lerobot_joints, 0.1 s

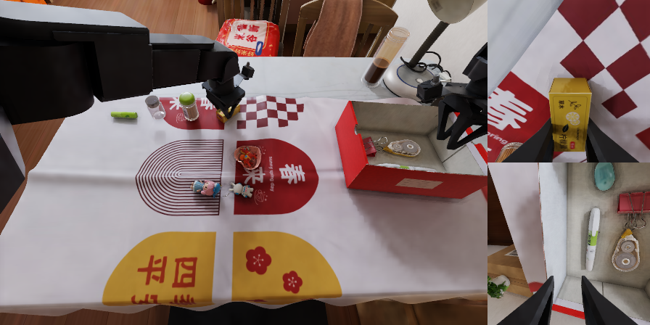R joints -94 60 118 -80 -92 68 76, 463 -373 162, -34 4 -94, 94 -8 -34, 29. L joints 73 -12 -104 54 86 -1 -66, 656 77 21, -1 0 -100, -70 -71 1, 28. Torso joints 80. Base. Camera 217 23 500, 49 0 -87, 1 -100 1
{"right_j1.pos": -94.0, "right_j2.pos": 59.7, "right_j3.pos": 117.7, "right_j4.pos": -80.4, "right_j5.pos": -91.8, "right_j6.pos": 67.6, "right_j7.pos": 75.7, "right_grip.pos": 29, "left_j1.pos": 72.6, "left_j2.pos": -12.5, "left_j3.pos": -103.9, "left_j4.pos": 53.7, "left_j5.pos": 86.1, "left_j6.pos": -0.8, "left_j7.pos": -66.3, "left_grip.pos": 28, "t1.pos": 79.9, "forward.pos": 0.0, "left.pos": 0.0, "turn_left.pos": 0.0}

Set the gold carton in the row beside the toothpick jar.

{"right_j1.pos": -94.0, "right_j2.pos": 59.7, "right_j3.pos": 117.7, "right_j4.pos": -80.4, "right_j5.pos": -91.8, "right_j6.pos": 67.6, "right_j7.pos": 75.7, "right_grip.pos": 30, "left_j1.pos": 72.6, "left_j2.pos": -12.5, "left_j3.pos": -103.9, "left_j4.pos": 53.7, "left_j5.pos": 86.1, "left_j6.pos": -0.8, "left_j7.pos": -66.3, "left_grip.pos": 48, "t1.pos": 79.9, "forward.pos": 0.0, "left.pos": 0.0, "turn_left.pos": 0.0}
